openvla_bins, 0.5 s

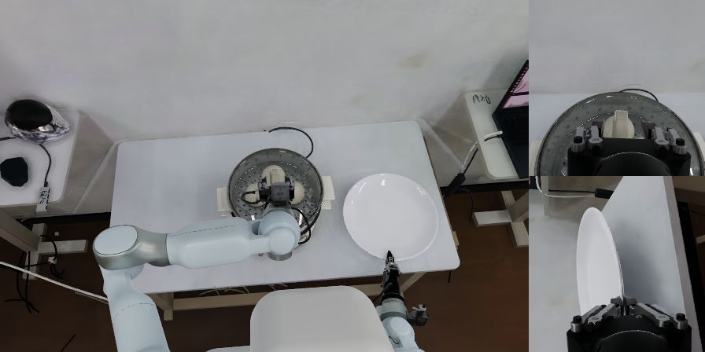R 401 250 1362, 17 -63 76, -5 76 64, 7. L 32 7 1224, -1 -40 92, 100 -4 0, 55. Camera 1390, -2 -47 -88

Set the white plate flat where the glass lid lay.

128 128 128 128 128 128 0 128 128 128 128 128 128 156
